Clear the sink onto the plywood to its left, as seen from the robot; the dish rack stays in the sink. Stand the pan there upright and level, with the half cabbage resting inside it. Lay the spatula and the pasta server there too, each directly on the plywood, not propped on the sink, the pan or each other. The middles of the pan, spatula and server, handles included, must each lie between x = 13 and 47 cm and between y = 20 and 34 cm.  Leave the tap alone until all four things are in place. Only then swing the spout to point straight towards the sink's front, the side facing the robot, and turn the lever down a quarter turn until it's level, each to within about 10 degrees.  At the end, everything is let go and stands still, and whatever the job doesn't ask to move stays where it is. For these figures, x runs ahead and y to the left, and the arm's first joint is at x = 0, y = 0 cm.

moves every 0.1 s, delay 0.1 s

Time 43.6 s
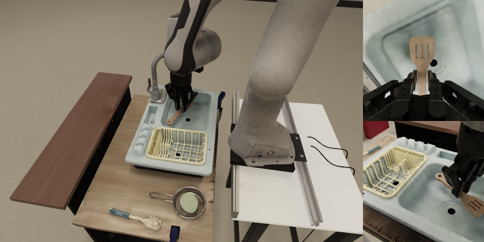C546 R501655415502599489583492445020e552498387

R501475498
R501485499
R502496500
hold
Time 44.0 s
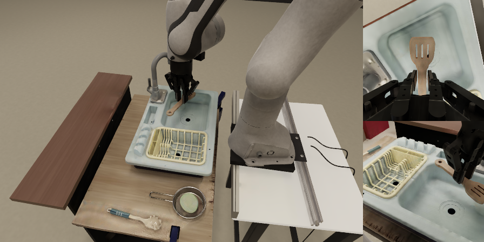C546 R501643415503599488583491445020e569498378

hold
hold
R498498493499501499490
R495497486499502498490
R490495475499504497490
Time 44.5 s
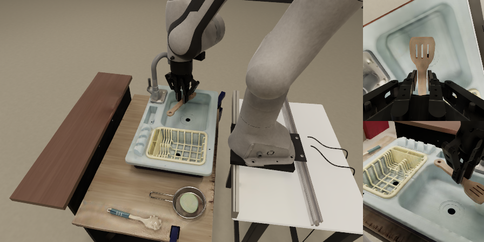C546 R501643414504599487582489444020e570498378

R487495469499505497490
R487495467500506498490
R487495468500506499490
R488495468501506499490
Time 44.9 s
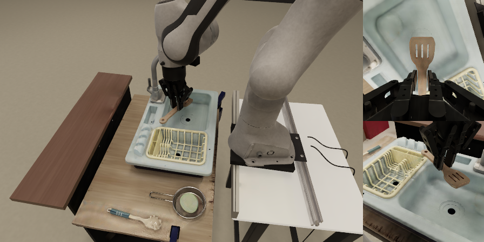C546 R497641403507599487578486438020e571498376

R487495468501506500490
R486494468501506501490
R485495469501506502490
R484496469501506504490
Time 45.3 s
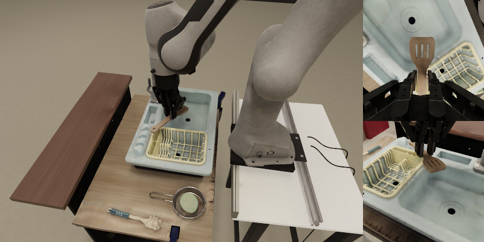C546 R491638389506599488571488431020e573498374

R483496469501506505490
R483496470500506504490
R483496471500506502490
R481496471500506501490
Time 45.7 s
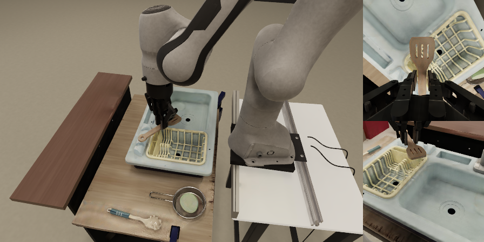C546 R484637376500599490565492425020e573499373

R480497471500505500490
R479497472500505500490
R478497473500506501490
R478497473500506501490
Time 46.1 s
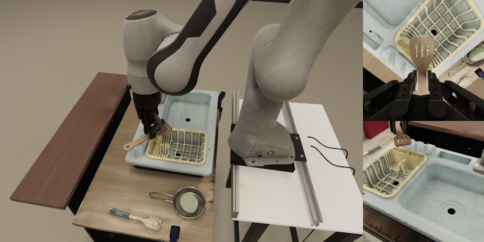C546 R476635365498599490559493419020e567498372

R480497472500506500490
R479497473500506500490
R478497474500506500490
R478497475500506500490
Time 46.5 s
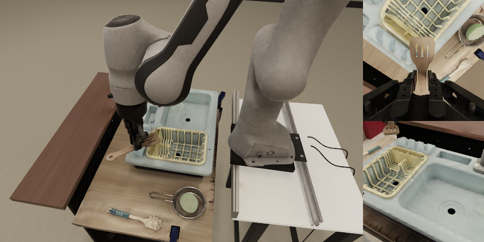C546 R468633353497599490551493414020e560498371

R477497474500506500490
R477500474500506501490
R478504474501506501490
R481515478501507500490
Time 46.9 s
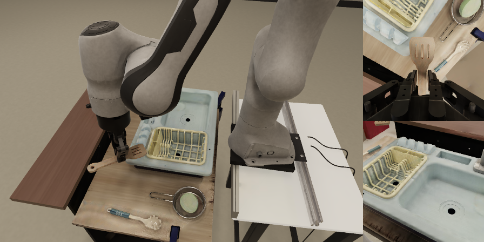C546 R459632342495599491543494410020e550498371

R483522482500507500490
R488530491500506501490
R493533497500505501490
R497534502500505501490
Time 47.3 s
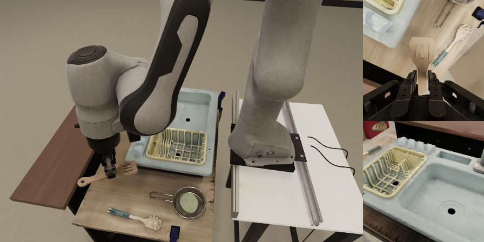C546 R453642336494600492534494406020e535502374

R498534504500504501490
R498533504500504501490
R499528502500503501490
R498520501500502501490
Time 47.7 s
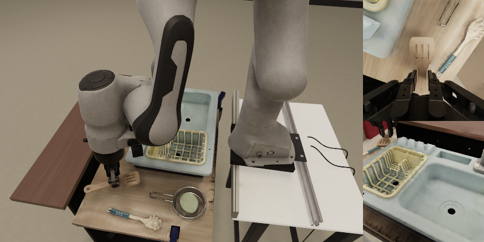C546 R453654337494600492529495404020e523506376

R498516501
R498514501500501500490
R499514501
R498511501500501500490e493506488
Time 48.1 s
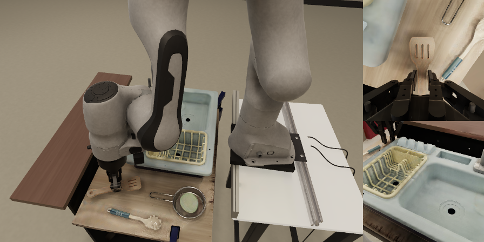C546 R453663338493599493527495404020e516510374

R499509501e496504486
R499507499
R499507501
R498508503500501501490
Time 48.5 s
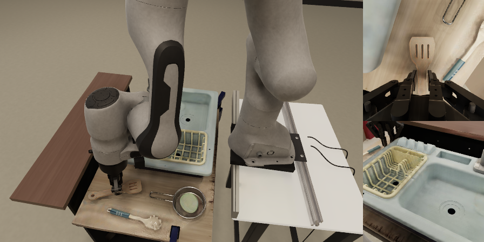C546 R453666338493600493526495404020e514512371

R499508500
R499506499
R498502501500500500514
R498500502500500500513
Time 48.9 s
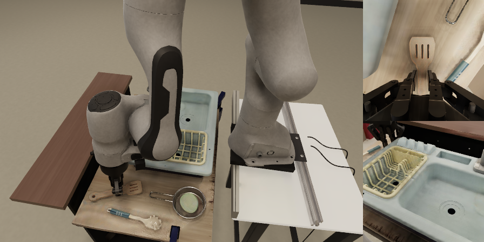C546 R453668338493599493525495403020e512514370

R500501501500500500513e502500494
R500501500500500500506e502500493
hold
hold
